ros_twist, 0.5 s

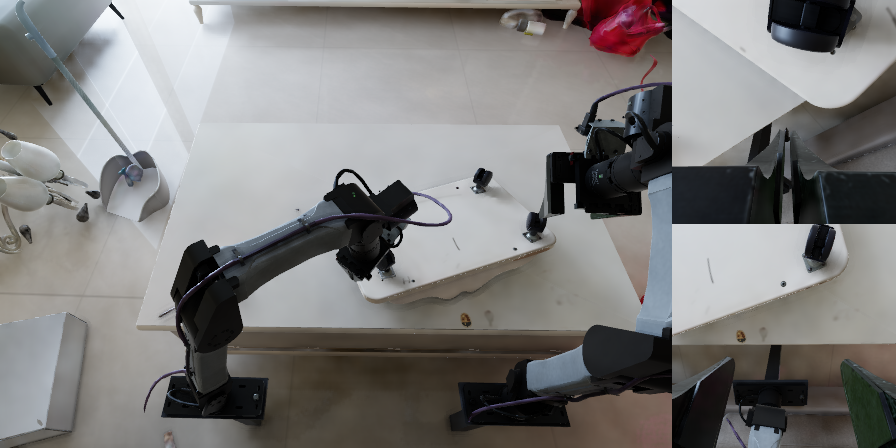R 277 -358 303, 46 -1 -89, -1 -100 0, 87. L 218 18 147, 17 -12 -98, -63 -77 -2, 5. Camera -112 49 849, 54 2 -84, 2 -100 -1

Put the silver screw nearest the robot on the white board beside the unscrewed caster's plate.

right_twist: {linear: {x: 0.000, y: 0.000, z: 0.000}, angular: {x: 0.00, y: 0.00, z: 0.00}}
right_gripper: {position: 0.087}
left_twist: {linear: {x: 0.010, y: -0.089, z: -0.002}, angular: {x: 0.01, y: 0.02, z: -0.54}}
left_gripper: {position: 0.000}
